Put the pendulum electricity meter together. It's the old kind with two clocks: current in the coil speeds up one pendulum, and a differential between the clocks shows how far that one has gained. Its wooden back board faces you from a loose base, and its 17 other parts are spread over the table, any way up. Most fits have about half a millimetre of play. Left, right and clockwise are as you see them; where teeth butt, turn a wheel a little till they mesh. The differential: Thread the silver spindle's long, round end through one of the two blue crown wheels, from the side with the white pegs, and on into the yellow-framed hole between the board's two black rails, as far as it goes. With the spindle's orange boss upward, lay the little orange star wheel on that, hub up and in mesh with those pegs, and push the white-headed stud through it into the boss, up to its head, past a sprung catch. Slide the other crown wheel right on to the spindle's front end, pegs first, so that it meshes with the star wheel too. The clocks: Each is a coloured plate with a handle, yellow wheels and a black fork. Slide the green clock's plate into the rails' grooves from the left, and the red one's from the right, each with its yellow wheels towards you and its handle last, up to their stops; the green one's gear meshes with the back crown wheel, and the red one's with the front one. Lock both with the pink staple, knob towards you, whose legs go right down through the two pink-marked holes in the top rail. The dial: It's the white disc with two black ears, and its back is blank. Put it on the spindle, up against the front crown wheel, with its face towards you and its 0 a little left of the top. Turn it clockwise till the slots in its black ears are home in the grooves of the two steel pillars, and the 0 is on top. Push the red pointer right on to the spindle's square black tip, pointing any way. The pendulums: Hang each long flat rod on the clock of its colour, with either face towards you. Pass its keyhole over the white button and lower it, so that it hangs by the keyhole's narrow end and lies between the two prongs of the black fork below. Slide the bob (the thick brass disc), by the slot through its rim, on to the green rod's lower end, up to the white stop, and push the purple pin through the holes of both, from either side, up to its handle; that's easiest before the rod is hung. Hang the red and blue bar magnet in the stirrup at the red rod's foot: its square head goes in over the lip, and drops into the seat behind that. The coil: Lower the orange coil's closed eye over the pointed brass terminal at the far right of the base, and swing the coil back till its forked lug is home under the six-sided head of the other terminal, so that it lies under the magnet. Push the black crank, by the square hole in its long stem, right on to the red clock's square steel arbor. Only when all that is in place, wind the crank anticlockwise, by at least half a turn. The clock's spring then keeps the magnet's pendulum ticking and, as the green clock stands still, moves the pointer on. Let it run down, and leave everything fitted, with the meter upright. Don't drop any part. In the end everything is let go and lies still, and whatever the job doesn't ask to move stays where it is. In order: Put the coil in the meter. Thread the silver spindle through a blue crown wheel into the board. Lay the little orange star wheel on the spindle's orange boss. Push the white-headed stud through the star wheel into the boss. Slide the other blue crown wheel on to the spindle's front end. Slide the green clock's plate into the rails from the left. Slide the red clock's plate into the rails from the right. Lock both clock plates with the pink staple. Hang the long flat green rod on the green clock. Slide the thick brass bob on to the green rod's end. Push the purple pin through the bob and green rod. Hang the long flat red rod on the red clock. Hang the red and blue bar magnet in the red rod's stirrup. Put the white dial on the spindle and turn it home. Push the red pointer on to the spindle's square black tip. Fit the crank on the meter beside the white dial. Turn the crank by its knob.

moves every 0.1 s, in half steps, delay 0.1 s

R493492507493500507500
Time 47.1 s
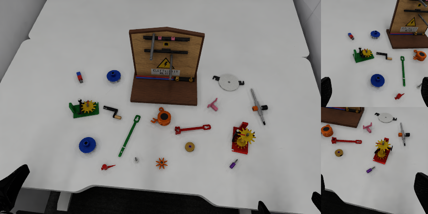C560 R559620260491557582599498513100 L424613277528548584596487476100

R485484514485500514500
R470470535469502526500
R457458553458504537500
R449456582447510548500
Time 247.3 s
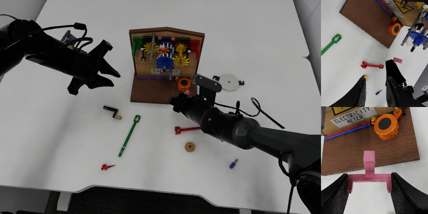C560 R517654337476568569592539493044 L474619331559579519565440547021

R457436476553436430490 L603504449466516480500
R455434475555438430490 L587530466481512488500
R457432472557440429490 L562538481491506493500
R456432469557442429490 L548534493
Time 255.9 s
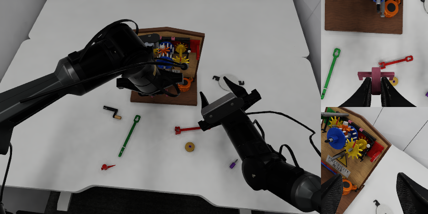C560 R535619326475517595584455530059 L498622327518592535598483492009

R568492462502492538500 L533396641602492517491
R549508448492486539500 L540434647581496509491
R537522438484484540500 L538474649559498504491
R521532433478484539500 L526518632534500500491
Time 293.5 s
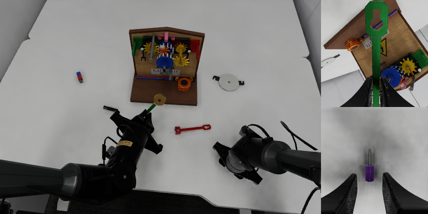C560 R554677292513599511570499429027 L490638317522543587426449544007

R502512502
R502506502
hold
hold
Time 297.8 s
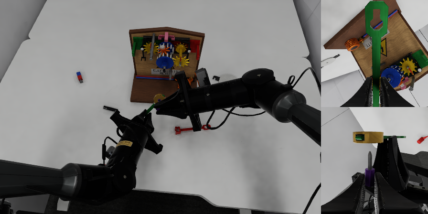C560 R497624313410542505533576443009 L490638317522543587426449544007

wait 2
R500502504
R501504508500498500492
R501508510
R503512512500496500492
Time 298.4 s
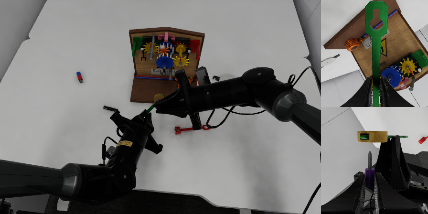C560 R497623314409542505532576444009 L490638317522543587426449544007

R503514508
R502510504
R502510500
R502508500
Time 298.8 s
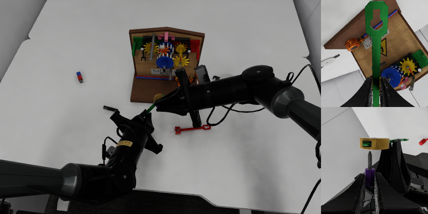C560 R498623315409541504532577445009 L490638317522543587426449544007

R500510500
R500510500
R502508500
R500504500
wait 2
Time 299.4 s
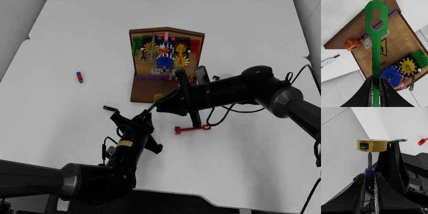C560 R498624315409541503533576445009 L490638317522543587426449544007

hold
hold
R500502500
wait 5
R500502502
R501504506
R501504508
R501504510
R503504510500500502492
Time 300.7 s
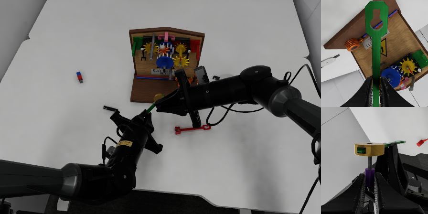C560 R498625316409542503533576444009 L490638317522543587426449544007

R503504510
R501504506
R500502504
hold
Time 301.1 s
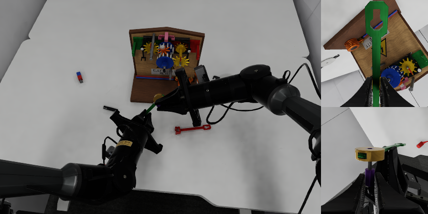C560 R498626317409541503533577445009 L490638317522543587426449544007

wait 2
R500502504
R501506508500502502492
R501506510
R501506510502504502492
R501506508
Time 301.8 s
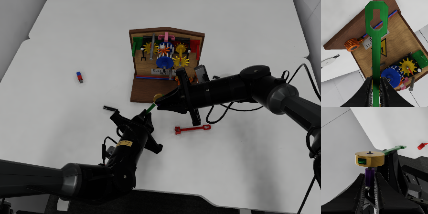C560 R498627318409541503532577445009 L490638317522543587426449544007

R501506508
R501506508
R501506508
R501504508
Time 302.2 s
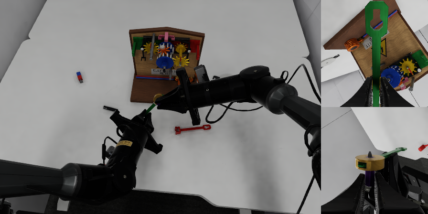C560 R498627318408540504531577445009 L490638317522543587426449544007

R501504506
R501504506
R500502504
R500502504
R500502504
